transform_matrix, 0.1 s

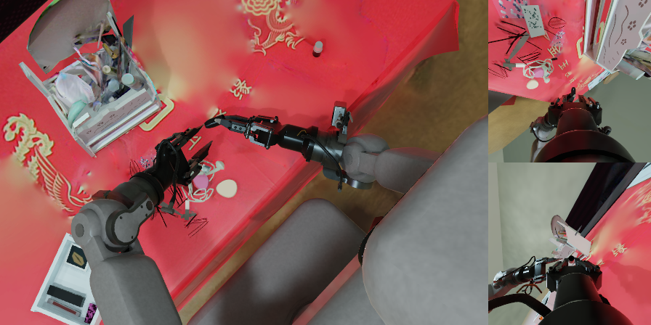R 428 -148 102, 87 49 0, 28 -51 -82, 19. L 426 -99 119, 10 -85 -52, 79 -25 56, 37. Camera 139 88 1353, 15 -16 -98, -72 -69 0
right matrix: 0.399 0.278 0.874 0.428 -0.712 -0.507 0.486 -0.148 0.578 -0.816 -0.004 0.102; gripper: 0.019
left matrix: 0.602 0.793 0.096 0.426 0.465 -0.250 -0.849 -0.099 -0.650 0.555 -0.519 0.119; gripper: 0.037

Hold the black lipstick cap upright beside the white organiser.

right matrix: 0.396 0.278 0.875 0.427 -0.717 -0.502 0.484 -0.146 0.574 -0.819 0.000 0.101; gripper: 0.000
left matrix: 0.600 0.794 0.093 0.426 0.465 -0.252 -0.848 -0.101 -0.651 0.553 -0.521 0.118; gripper: 0.036
